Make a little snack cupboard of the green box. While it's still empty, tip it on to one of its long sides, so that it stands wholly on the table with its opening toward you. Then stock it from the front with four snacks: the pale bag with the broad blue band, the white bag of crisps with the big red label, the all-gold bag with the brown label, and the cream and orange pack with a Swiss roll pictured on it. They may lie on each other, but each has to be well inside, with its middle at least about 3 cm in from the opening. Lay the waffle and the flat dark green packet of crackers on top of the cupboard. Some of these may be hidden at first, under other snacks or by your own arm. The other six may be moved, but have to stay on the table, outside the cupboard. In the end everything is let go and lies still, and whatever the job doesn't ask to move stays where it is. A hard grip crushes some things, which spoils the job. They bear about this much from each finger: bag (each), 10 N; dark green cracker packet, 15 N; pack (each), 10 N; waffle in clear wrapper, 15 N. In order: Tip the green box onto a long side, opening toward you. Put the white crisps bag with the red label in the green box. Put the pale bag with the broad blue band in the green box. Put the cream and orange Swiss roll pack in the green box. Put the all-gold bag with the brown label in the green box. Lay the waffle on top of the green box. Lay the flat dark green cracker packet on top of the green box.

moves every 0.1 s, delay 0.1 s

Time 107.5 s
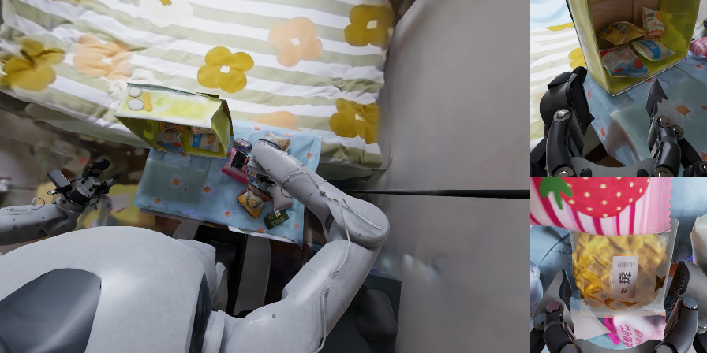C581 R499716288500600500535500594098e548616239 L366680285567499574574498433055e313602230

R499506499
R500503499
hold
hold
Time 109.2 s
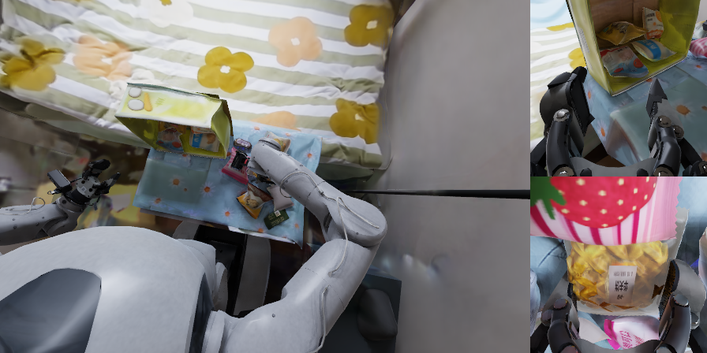C581 R499718287500600500535500594083e547617239 L366680285567499574574498433055e313602230

R503492499500500500506
R506484498
R509478498
R509478499
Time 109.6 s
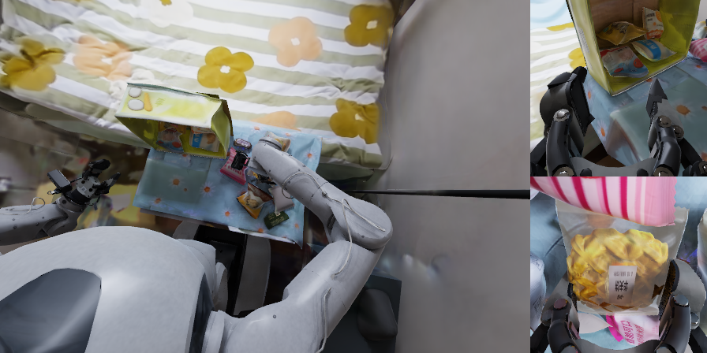C581 R499713286500600500534500594083e549615238 L366680285567499574574498433055e313602230

R509480499
R507486499
R505491500
R503496499
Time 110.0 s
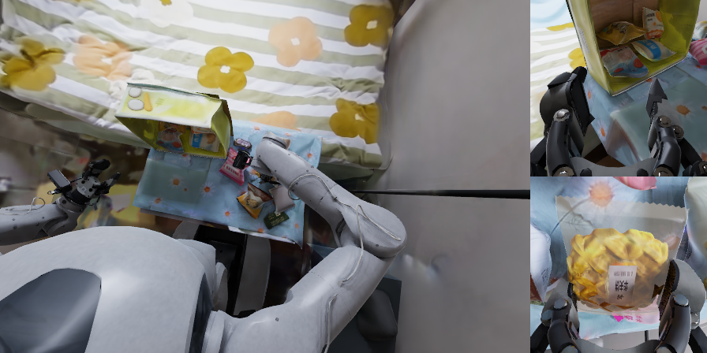C581 R502706286500600500535500594083e553612236 L366680285567499574574498433055e313602230

R502499500
hold
hold
R498492502
R494483503501499502500
